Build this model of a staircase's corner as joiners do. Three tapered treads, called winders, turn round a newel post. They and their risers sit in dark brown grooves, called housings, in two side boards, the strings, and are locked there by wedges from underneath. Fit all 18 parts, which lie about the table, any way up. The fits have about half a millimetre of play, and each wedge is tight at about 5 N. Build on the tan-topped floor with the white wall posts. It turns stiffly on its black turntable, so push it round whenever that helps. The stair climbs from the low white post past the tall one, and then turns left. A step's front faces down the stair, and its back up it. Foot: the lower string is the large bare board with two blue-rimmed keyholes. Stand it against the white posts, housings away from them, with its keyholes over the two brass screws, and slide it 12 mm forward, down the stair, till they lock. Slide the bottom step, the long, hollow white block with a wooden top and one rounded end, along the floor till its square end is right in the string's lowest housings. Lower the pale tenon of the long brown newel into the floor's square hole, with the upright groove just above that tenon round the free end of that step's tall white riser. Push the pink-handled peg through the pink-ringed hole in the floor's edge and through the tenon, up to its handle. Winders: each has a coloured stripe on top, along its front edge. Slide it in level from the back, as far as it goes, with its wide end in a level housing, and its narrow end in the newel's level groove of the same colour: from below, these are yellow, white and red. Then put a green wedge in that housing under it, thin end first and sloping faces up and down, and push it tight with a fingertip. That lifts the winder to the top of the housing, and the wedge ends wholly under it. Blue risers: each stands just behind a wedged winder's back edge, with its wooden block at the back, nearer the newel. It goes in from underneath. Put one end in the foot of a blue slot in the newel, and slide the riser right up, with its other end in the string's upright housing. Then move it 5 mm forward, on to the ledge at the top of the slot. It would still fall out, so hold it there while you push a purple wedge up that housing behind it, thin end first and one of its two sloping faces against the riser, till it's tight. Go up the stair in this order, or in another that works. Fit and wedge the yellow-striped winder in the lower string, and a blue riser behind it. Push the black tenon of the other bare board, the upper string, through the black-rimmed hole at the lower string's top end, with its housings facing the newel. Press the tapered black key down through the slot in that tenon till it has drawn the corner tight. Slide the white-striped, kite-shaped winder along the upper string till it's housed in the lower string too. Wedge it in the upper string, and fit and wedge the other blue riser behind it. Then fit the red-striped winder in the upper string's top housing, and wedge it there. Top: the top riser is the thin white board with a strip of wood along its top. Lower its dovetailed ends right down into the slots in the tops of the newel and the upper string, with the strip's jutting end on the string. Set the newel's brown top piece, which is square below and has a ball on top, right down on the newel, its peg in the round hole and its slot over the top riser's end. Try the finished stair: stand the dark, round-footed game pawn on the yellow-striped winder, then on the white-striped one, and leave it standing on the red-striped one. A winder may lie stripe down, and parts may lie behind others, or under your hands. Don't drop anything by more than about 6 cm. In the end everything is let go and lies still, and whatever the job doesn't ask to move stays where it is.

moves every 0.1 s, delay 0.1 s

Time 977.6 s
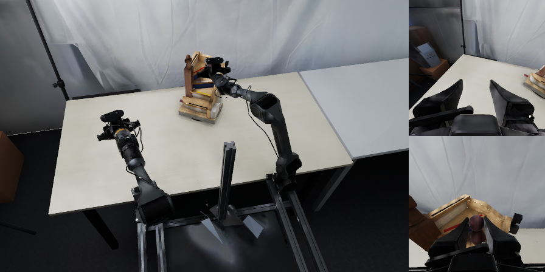C552 R506727539476522595597500524030 L408720436456543579588501548053

R500508504
R500506503
R499505502
R499505502
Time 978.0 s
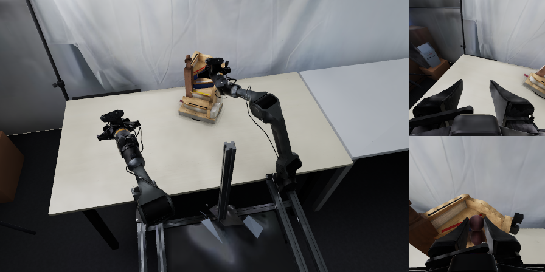C552 R506727540476522595597501525030 L408720436456543579588501548053

R499505502
R500505502
R500505502
R499505502
R499505502
R500505502
R500505502
R500505502
R500505502
R500505502
R500505502
R499504501
R499504501
R499504501
R499504501
R499503501
R499503501
R499503501
R499503501
R499503501
R500503501
R500502501
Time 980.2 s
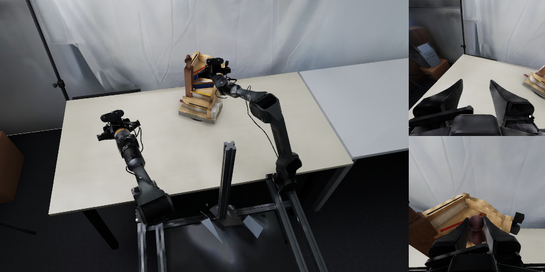C552 R506728540476522594597500525030 L408720436456543579588501548053

hold
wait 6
R500503500
R499506500
R499509500
